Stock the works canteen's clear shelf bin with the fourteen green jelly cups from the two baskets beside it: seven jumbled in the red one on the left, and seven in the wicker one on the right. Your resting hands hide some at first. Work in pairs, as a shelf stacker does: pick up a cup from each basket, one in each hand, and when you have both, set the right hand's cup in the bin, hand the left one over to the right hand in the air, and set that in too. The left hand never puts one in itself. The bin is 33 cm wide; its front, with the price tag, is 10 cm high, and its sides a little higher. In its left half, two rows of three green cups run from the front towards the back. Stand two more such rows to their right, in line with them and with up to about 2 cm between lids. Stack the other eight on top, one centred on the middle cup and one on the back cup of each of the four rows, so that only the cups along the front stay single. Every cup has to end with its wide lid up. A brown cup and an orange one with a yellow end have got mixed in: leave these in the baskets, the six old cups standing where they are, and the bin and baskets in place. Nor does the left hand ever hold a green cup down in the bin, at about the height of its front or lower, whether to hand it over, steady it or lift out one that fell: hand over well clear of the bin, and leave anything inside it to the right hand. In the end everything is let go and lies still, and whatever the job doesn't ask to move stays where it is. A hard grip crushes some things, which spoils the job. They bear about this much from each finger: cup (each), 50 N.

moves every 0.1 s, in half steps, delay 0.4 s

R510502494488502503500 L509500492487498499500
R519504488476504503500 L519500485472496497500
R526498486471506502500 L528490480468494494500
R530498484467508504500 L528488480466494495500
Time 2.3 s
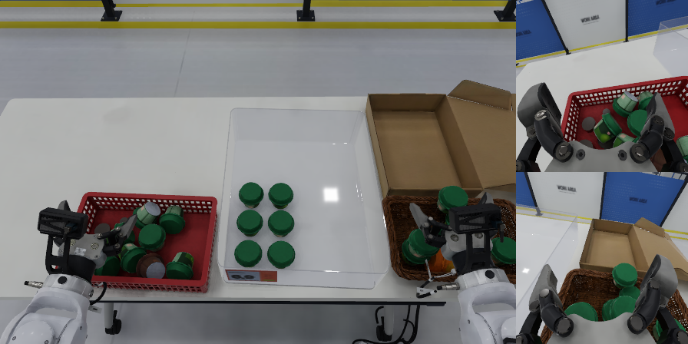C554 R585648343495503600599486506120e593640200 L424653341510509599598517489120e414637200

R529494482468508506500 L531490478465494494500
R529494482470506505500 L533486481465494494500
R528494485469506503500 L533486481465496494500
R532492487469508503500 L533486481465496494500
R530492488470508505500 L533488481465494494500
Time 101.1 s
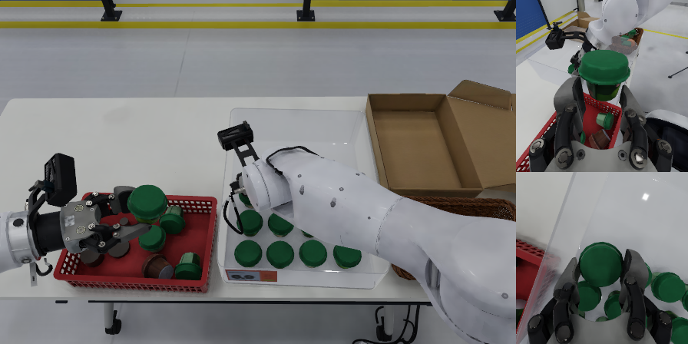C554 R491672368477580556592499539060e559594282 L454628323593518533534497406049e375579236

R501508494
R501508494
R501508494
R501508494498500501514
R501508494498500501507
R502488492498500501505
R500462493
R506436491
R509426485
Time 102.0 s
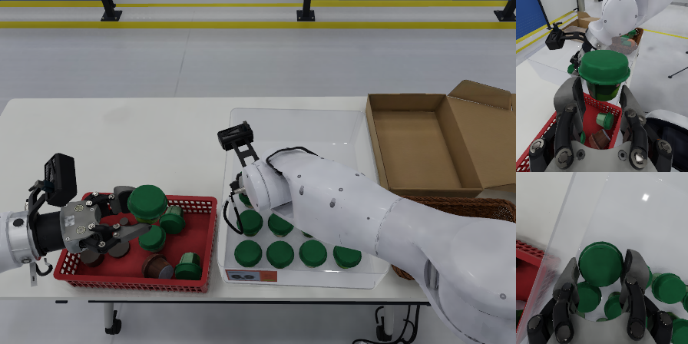C554 R491673368477580555592499539068e560593282 L454628323593518533534497406049e375579236

R506436484502498503500
R510442475501498509500 L514504503
R522444464499498510500 L529506508
R529440463500498512500 L537508510
R524440459500498512500e578490484 L551512513
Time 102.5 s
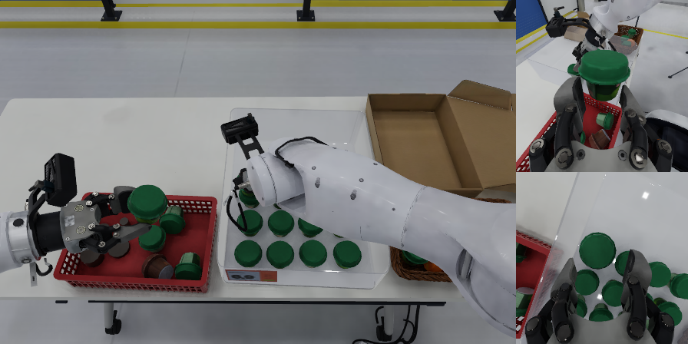C554 R494661365476580555592500539068e570588283 L454628323593518533534497406049e375580237

R525440458500498512500e574494479 L563514517
R524442456500498512500 L570514517
R525446458500498512500 L568514518
R525444461500496512500 L569516520
R528444461502498511500 L569516523
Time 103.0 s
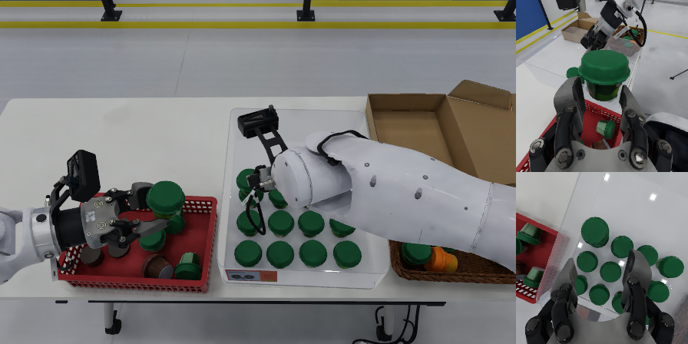C554 R501649355469578554591508540068e586584280 L465630327593518533534497406049e378581242

R517460475503498508500 L546510516
R514460474501498509500 L544510517
R522452467499498510500 L555514524
R530444465501498509500 L573514522
R517460475502498506500 L547508518
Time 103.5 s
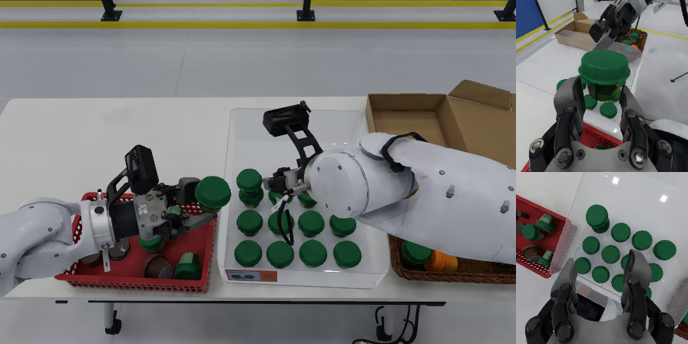C554 R509637346462575554590516541068e602581273 L482633331593518533534497406049e384585254

R512466478502498506500 L544508517
R514466477500498507500 L552512522e533528526
R516464480502500506500 L559510519e536530527
R513470483502500506500 L545508519
R505482490 L523504514
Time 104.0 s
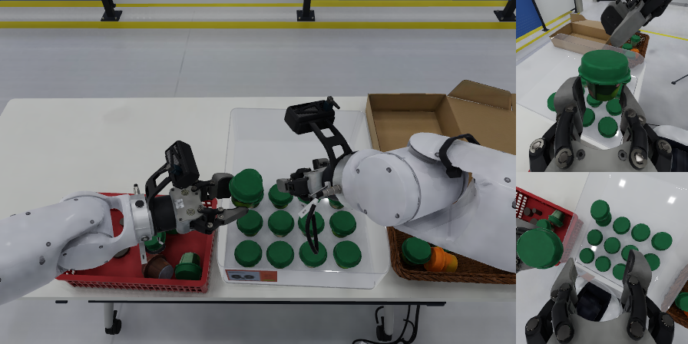C554 R514629339457573553588522542068e610579268 L493636336593518533534497406049e391589261

R501490497 L521506510
R497494499 L522506512
R497494499 L525504510
R497494499 L518504510
R498494501 L515504509
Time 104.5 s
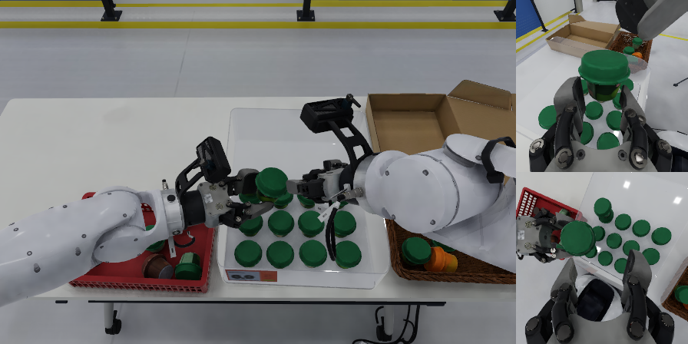C554 R517625336455572553588525541068e615579264 L504637339593518533534497406049e397593266

R500494500 L513504509
L513502509
L513502509
L511502507
L506502506
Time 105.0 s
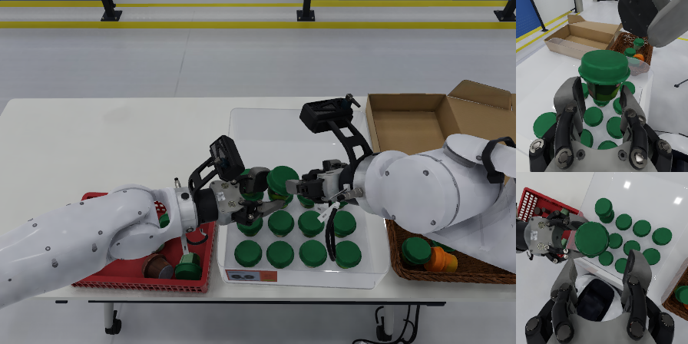C554 R516624336454571553587525542068e615578264 L509638340593518532533497406049e400594268

L503502505
L500500504
hold
hold
hold
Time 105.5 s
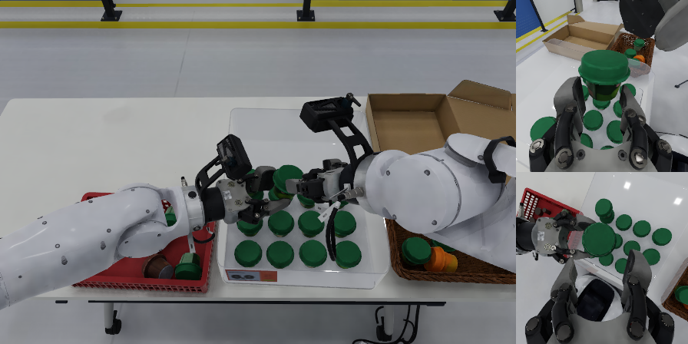C554 R517624336454571553587525542068e615578264 L511639341593518532533497406049e402595269

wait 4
R492512510
R484524520
R479534523
R482534521
R486528516
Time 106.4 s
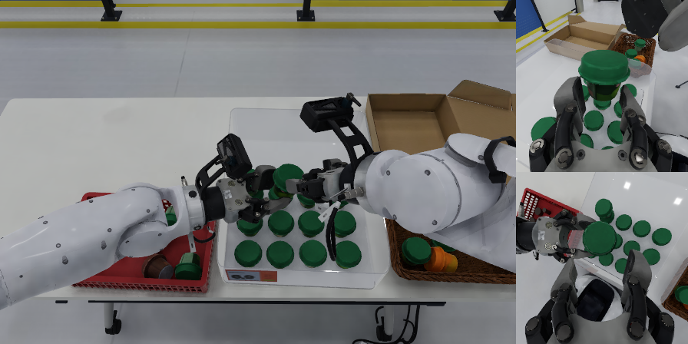C554 R516624336454571554587525542068e614579265 L511639341593518533534497406049e402595269

R490524514
R492520510
R494518509
R494518509
R493516507
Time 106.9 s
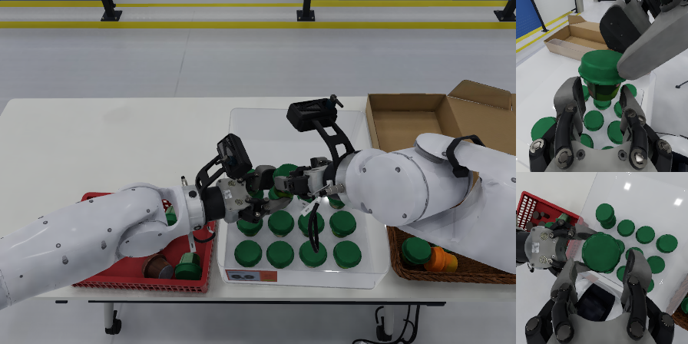C554 R512630341454571553587525542068e610581268 L511639341593518533534497406049e402595269

R493516507
R494516506
R498512504
R500508500
R500506500
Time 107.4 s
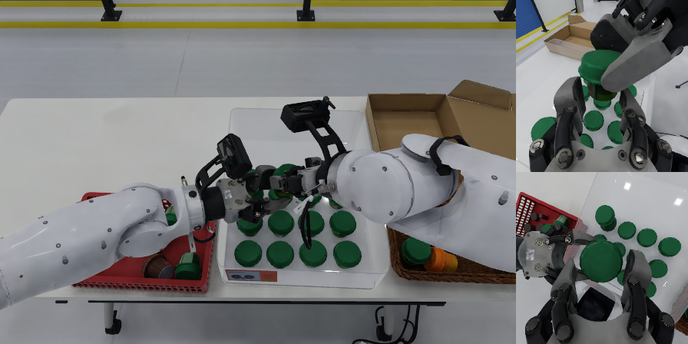C554 R510633343454571553587525542068e608582270 L511639341593518533534497406049e402595269

R499506498
R499506498
R500506500
hold
hold
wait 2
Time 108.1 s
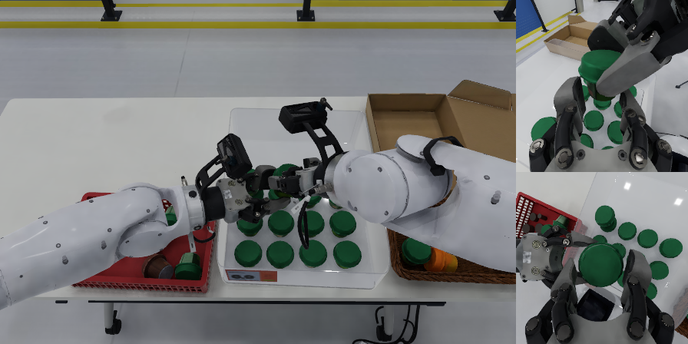C554 R510634344454571553587525542068e607583270 L511639341593518533534497406049e402595269

hold
R500500500500500500493
R500500500500500500493
R500500500500500500486
R500500500500500500486
R500500500500500500486
R500500500500500500493
R500500500500500500493 L500500500500500500514
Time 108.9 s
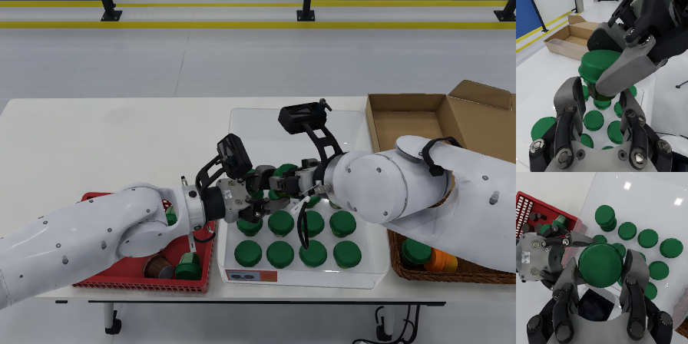C554 R510634344454571553587525542061e607583270 L511639341593518533534497406049e402595269

R500500500500500500493 L500500500500500500514
L499500498500500500511
hold
R516496506 L479496492
R529492512 L460494485
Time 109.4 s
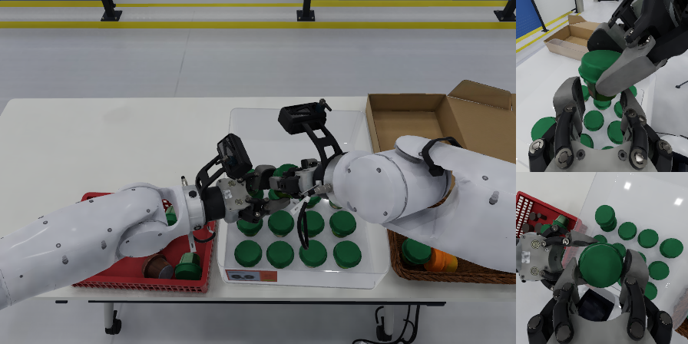C554 R510634344454571553587525542061e607583270 L511639341593518533534497406059e401595269

R525506529504500495490 L442496480500502500500
R507522538505500490490 L436498474499506498500
R497532537502498489490 L435502475
R494534539504498488490 L438520480497510499500
R496536545506498484490 L442536480494518499500
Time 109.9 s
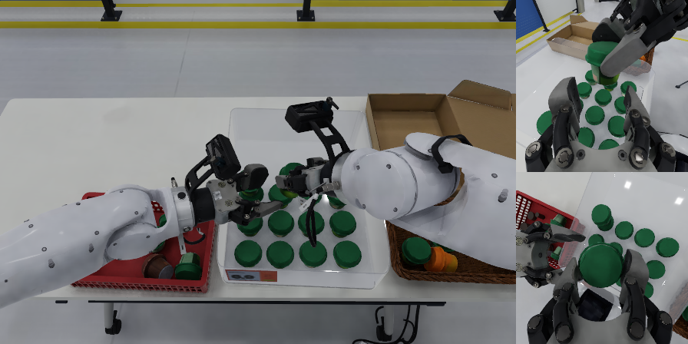C554 R513635347456572554588522542061e606583271 L502637338593517532533496406061e397593265

R490540544505496482490 L434552490496518500500
R495524529504498488490 L459536495497510502500e503516498
R498524530505500490490 L464536495499510510500
R496528535504498488490 L463530490500516512500
R493530533504498488490 L457532496499512513500
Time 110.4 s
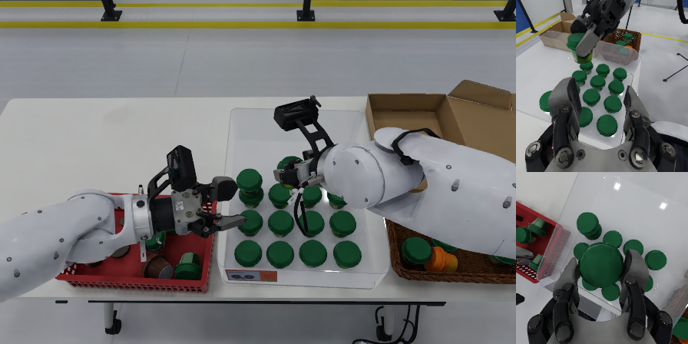C554 R511644356463574555588511545061e599583275 L489642333597515521522494403061e393593262

R498528527504498491490e470516509 L467526497500510512500
R498516515e483514503 L482516497500506507500
R499516506 L485514498500506507500
R496516505 L485514495499506510500e506480513
R498520504501500497490 L485514498499506510500e504476514
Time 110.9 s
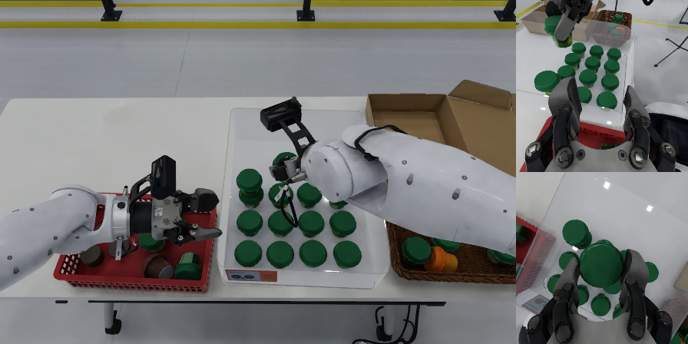C554 R510651363469575558588500547061e591584279 L479650332596524510512495401061e394593263

R498516504 L486512497501506509500
R498514504 L486514497501504509500
R499514506 L486512497500504507500
R499516503 L483512496500504507500
R498510501 L489508498500504507500e506480513
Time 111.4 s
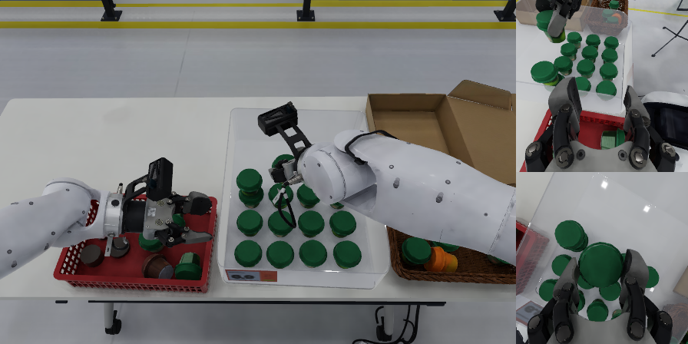C554 R510655364470576558588499547061e588587279 L477652331595530506508495400061e395591264

R498506501 L494504499e505480511
hold
L497504499
hold
hold
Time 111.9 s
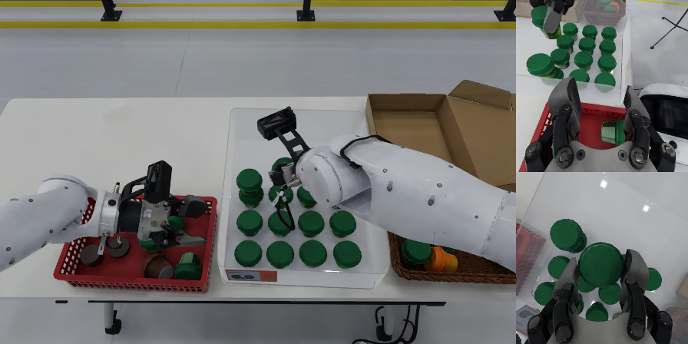C554 R510658365470576558588499547061e587588280 L474654331594535503505495400061e395589266

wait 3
R496516505 L488510496499504513500
R494534509503500501490 L477520493500508526500
R496548505 L475518494500510526500
R501546502 L480514494499508522500
R501536502 L483512496499506517500e509468514
R499528503502500499490 L490506495499506513500e512468516
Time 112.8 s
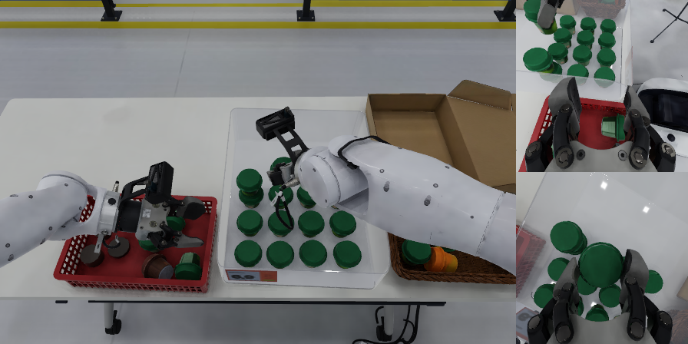C554 R509660366470575559588499547061e586590280 L472657330590543501503496400061e396586267

R499522503 L491508496499506513500
R500520500 L489508498500504512500
R503516501 L489508498500504512500
R502516499 L488508496499504513500
R500516500 L490508495499504513500e516470514
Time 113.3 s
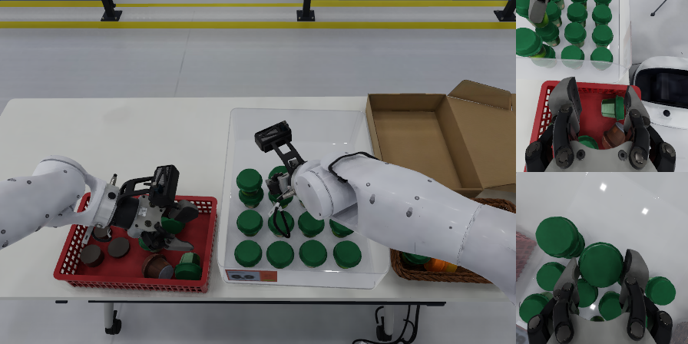C554 R508669367470575559588498547061e583594279 L468660329582557495497495400061e397580269

R500516500 L491508494499504513500e518468517
R500510500 L491506494498504508500
R502506499 L496504498
R502506496
R502506496
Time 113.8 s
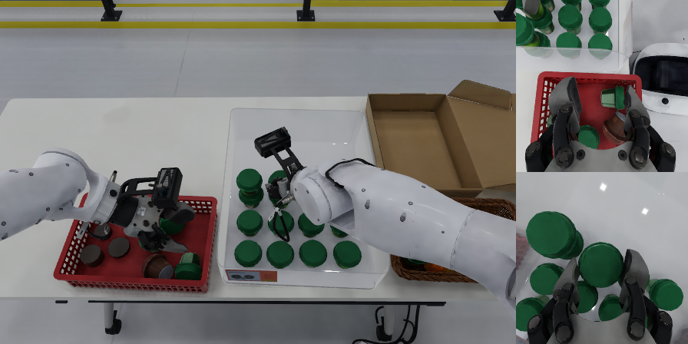C554 R508672367470574560588498547061e582596279 L465662329575565493495495400061e399577271

R502506496
R502506496
R502506496
R502506496
R502506496
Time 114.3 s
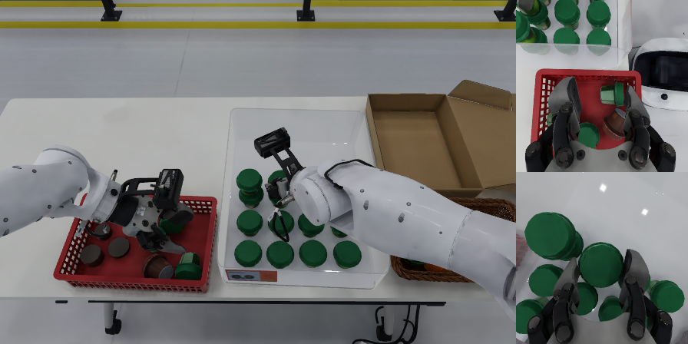C554 R508672367470574560588498547061e581596279 L465662328575566492494494400061e400574271

R502504496498500501514 L485502498499500510500
R502504496498500501506 L469506496498498520500
R504484495 L462506496501502528500
R501458494 L461508494499506532500
R511432495501502502500 L471502495499508529500e527454516
R518424491501504502500 L479502497499510524500e533456519
R520428490 L479502497499510522500
R531442482498506501500 L479506497498510520500
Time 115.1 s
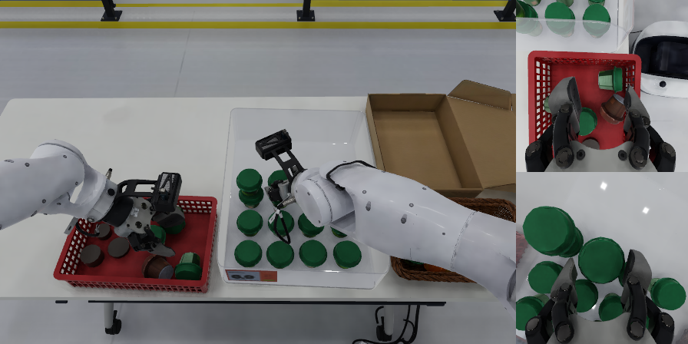C554 R510669366470575559588498547067e585594279 L457665327559580490494492401061e401569272

R550456478496512500500 L483504499498512520500
R561462476496516500500 L483506499498512520500e541474519
R534472486498508501500e533498484 L489502502500506512500e536474515
R534480483498510501500e531504482 L496514500502502506500
R549488473494516502500 L502528496500502504500
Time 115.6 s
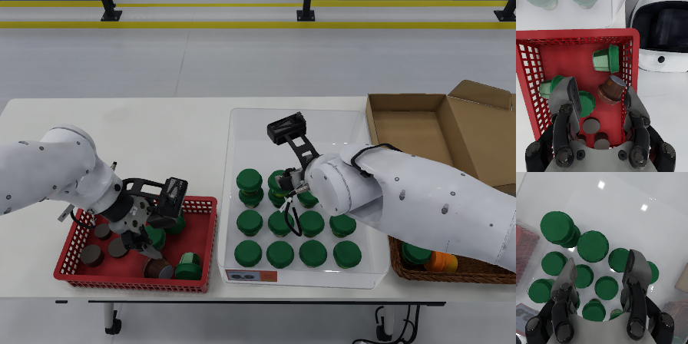C554 R518657362474576559591499541067e593588277 L453666326544589484487489402061e407563275

R566490470493520500500 L511536491
R537490484496512500500 L507522496e530500514
R537488484497512502500 L502508499e528490511
R554490477496516500500 L493500504
R568492473494520499500 L495500503
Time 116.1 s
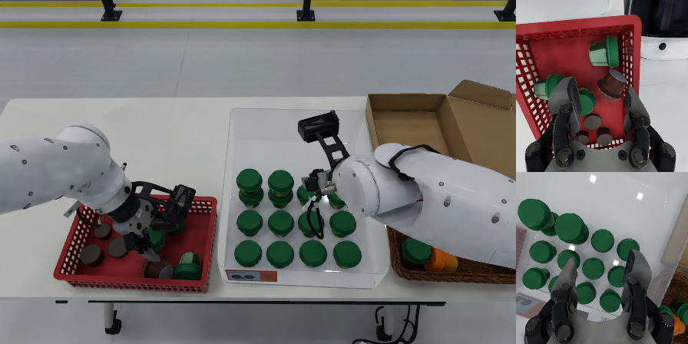C554 R532654356483579559596500528067e603587272 L453670326537591482483488402061e413561278

R537492484496512500500
R537490484497512502500 Le523490507
R554490477496516500500 Le527486509
R570494472494520499500 L496500500
R537494484498512501500e519506478
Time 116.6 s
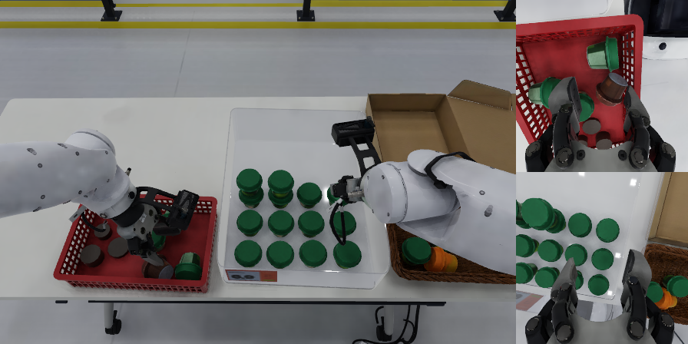C554 R544653351490582557599501516067e611586266 L453671325537591482483487402061e417561280

R537494484497512502500e521508477
R552498474494518502500 Le526490507
R570498472493522500500 Le529488508
R539498483496512500500 L496498500
R539498483496512500500
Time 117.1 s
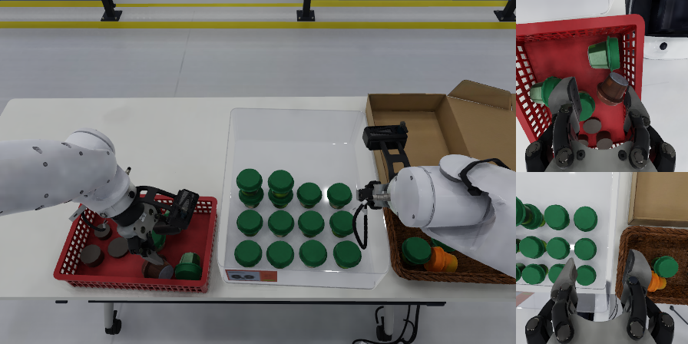C554 R556653346497584554600501503067e617585261 L453671325537591482484488402061e419559281

R553500476496516500500
R570502472493520500500 Le525494506
R539500483496512500500 Le530494507
R539502483498512501500
R552506477496516500500
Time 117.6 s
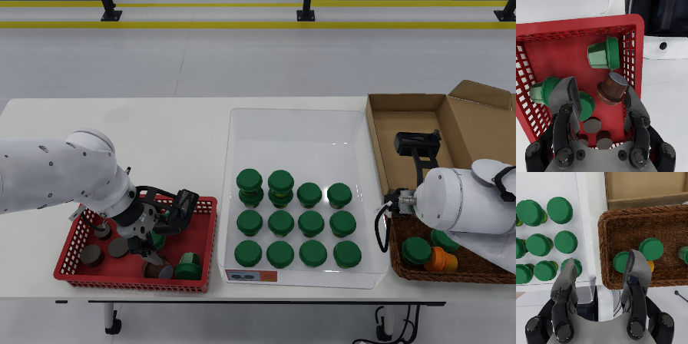C554 R572654339507587549599500486067e623585254 L453671326537591483484488402061e422558281

R570510472493520500500
R544502487497514499500
R540516489501510497500 Le528496506
R544530487500508496500e507490489 Le528496506
R542538480497508499500e508498486 L496502500
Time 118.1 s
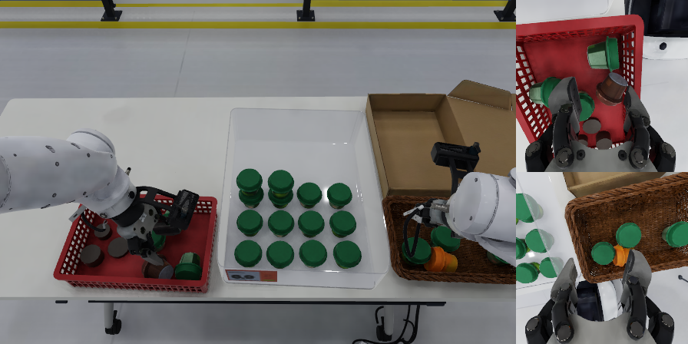C554 R583656334511590543597501474067e627583248 L453671325537591482484488402061e425557282

R536528486497508499500
R525524498
R515526505
R509524506 Le525498506
R506518506 Le527498505
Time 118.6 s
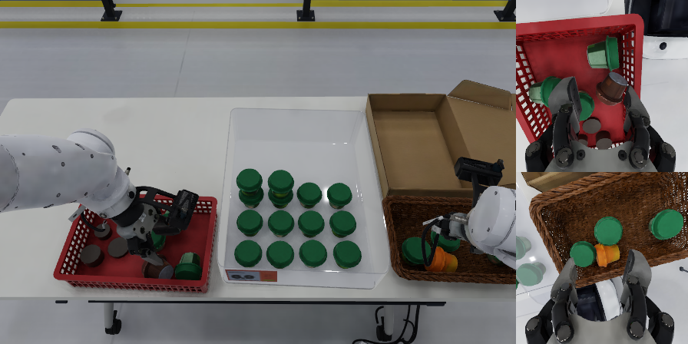C554 R593663330515590541594499467067e629580246 L453671325537591482484488402061e428556282

R503514505 L496500500
R503512505
R505512504
R505514504
R502510503 Le524500504
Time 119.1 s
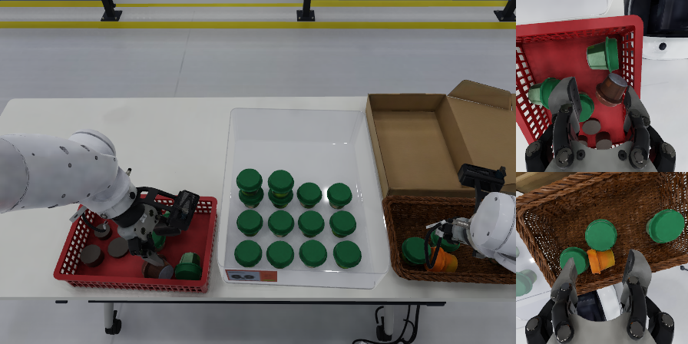C554 R595668331516590541594499466067e628581246 L453672325537591482484487402061e431556283

R499504503 Le521500503
hold
hold
hold
hold
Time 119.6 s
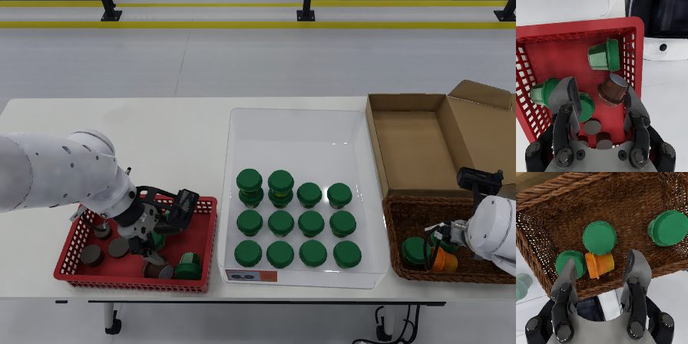C554 R596670331516590541594499466067e628582246 L453671325537591482483488402061e432556283

hold
hold
hold
hold
L500498500510506508500
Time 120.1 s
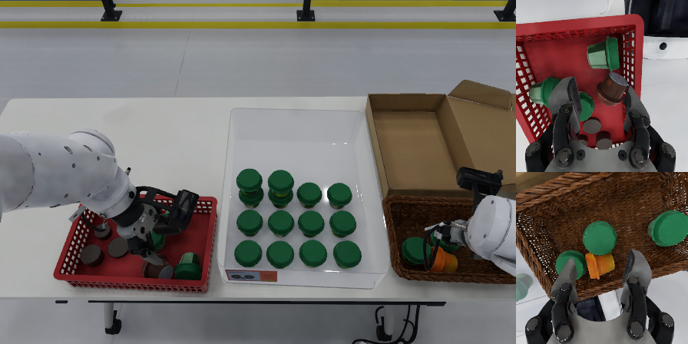C554 R596670332516590541594499466067e628582246 L453671325537591482484488402061e433555283

L501496502520512516500
L503492498526508514500
L502490496529500512500
L501490490523486502500
L505488490518478491500
L500490493511472484500
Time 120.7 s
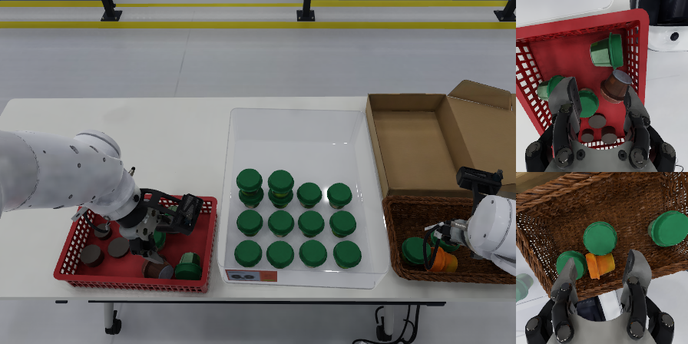C554 R596670332516590541594499466067e628582246 L454671327529595493479500402061e435550282

L503492493504470481500
L503494498501470478500
L505492497498470478500e446504489
L505490497492472477500e446508489
L508490497489474476500
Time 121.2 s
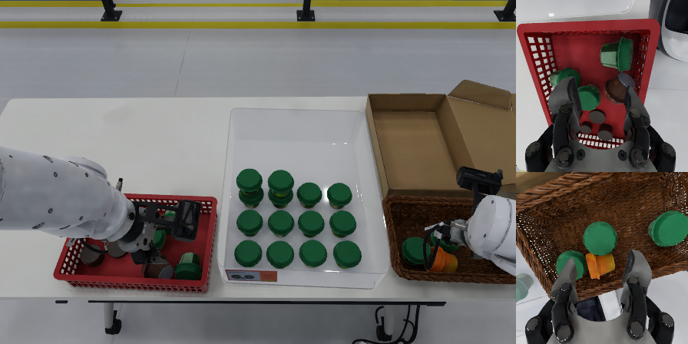C554 R596670332516590541594499466067e628582246 L454668326535593514499515401061e431542278

L507488500481486488500
L504488500474498500500
L505490508481512512500
L505498504486520519500
L506504501488526522500
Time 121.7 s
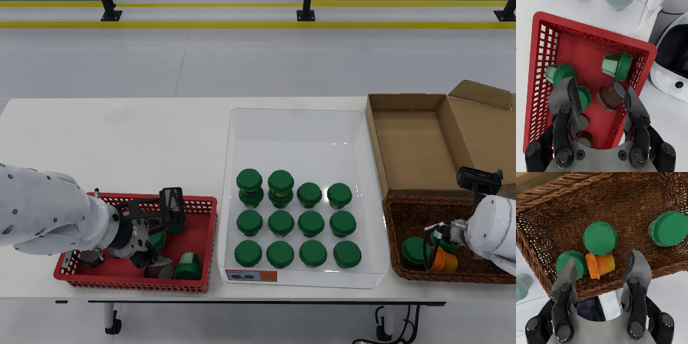C554 R596670332516590541594499466067e628582246 L455666324547587514524503403061e424543276

L504508502488528522500
L505512504492518514500
L506516506499508506500
L503516498
L505516497498502501500
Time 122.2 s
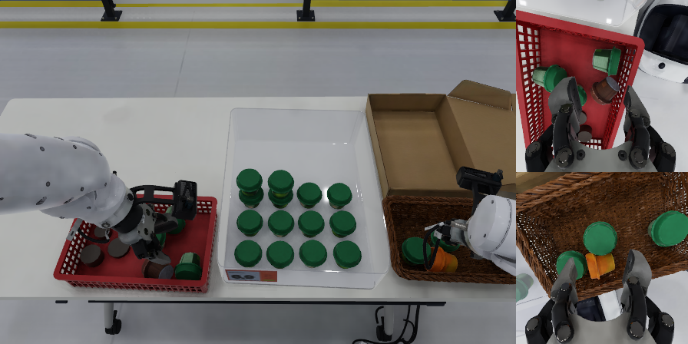C554 R596670332516590541594499466067e628582246 L456666324532594493506490401061e431545279

L506516498498504501500
L507514500
L504508500
L503502501
hold
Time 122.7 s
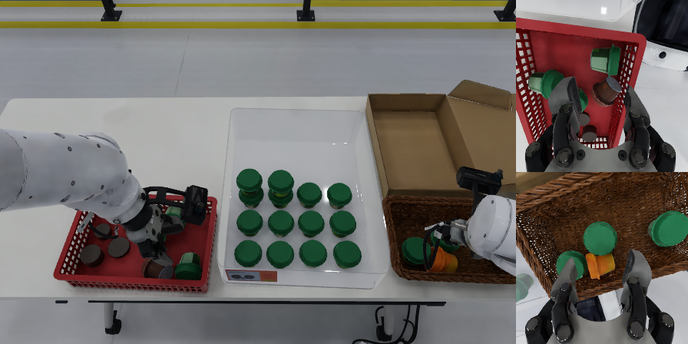C554 R596670332516590541594499466067e628582247 L457669324530595491504489401061e434547281

hold
R503516508500500500506 L508518497
R505532516500500500506 L514534496
R509544514 L516544495498502501500
R509540511 L512538497
R508534509 L511532498
R506528506 L511526498
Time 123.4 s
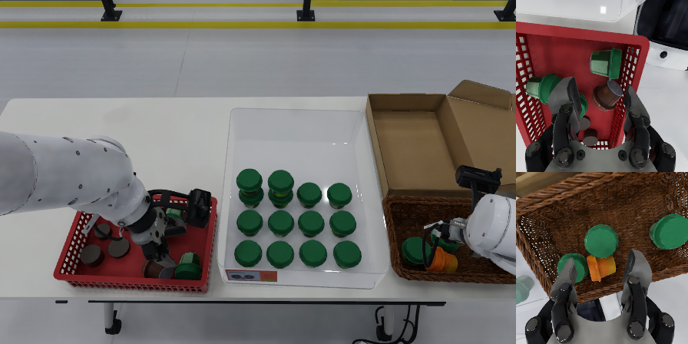C554 R596673334515590542594499467071e627583248 L458673324530595491503489401061e435550282

R505524504 L509520499
R504520502 L507516500
R504518502 L504514500
R504518502 L506514498
R504518502 L506516498
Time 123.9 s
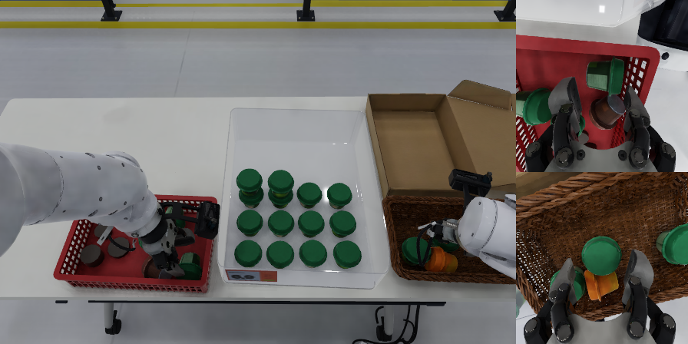C554 R597680337516590541594499466072e624586251 L461681323530595490502489401061e437557284

R503516501 L507514500
R502510499 L503508501
R501506497e497494507 L501502502
R501504497
hold
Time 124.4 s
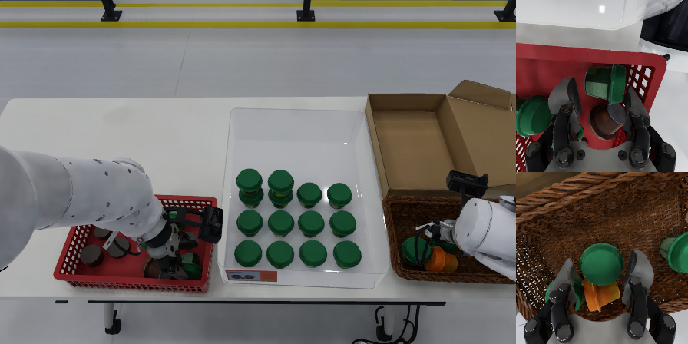C554 R598683338516590541594499466072e623587253 L462684323530595490502489401061e438559284

hold
hold
hold
R501502497500500500493 L500500500500500500493
R501502497500500500493 L500500500500500500493
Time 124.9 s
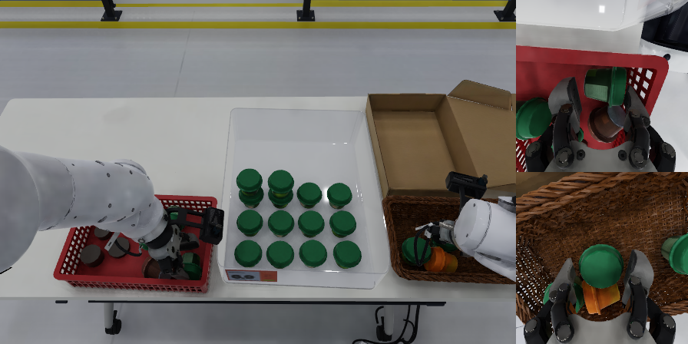C554 R598683338516590541594499466071e623587253 L462684323530595490502489401061e438559285

R501500497500500500486 L500500500500500500486
R499500498498500501486 L500500500500500500486
R499500498500500500486 L500500500500500500486
R500498500500500500486 L500498500500500500493
R498480497500500500493 L497478502500502500493
R497462495500500500493 L493458504498502501493
R491430496500498500493 L497426507504498500490
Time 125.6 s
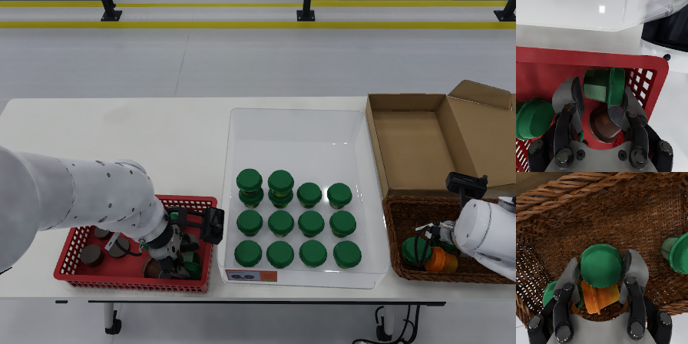C554 R598684338516590541594499466060e623586253 L462684323530595490502489401052e438558284

R486408500500496500490 L498408508509492499490
R479392508503486501490 L504408507515482502490
R474386514503476501490 L510416505521472503490e488408455
R465394520503470501490 L514428496513468499490e478426457
R459404526504466500490 L518434495508466490490
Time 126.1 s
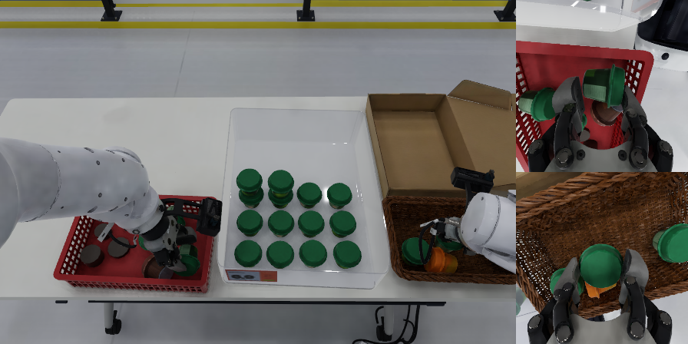C554 R597673336515591539594498467060e625581251 L461672324530595493504491400052e437549281

R451430527503466501490 L514446500503468486490
R443450529503470501490 L512454497499470487490
R452466525502478499490 L509466499498478489490
R451474527502478499490 L509468499497480488490
R442478532502474499490 L510466501496476486490
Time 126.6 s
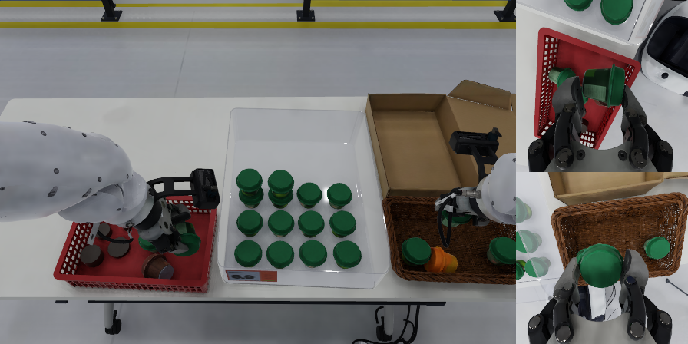C554 R587650340504590543600499493060e626572250 L464654326532594513532502405052e433533273

R447480529502478499490 L509470499496478486490
R447484529502478499490 L510470501496480486490e473490484
R439488531502474499490 L512468500492476484490
R444490528501478502490 L513470501495480484490
R446496527500478500490e471512533 L514472500493482485490
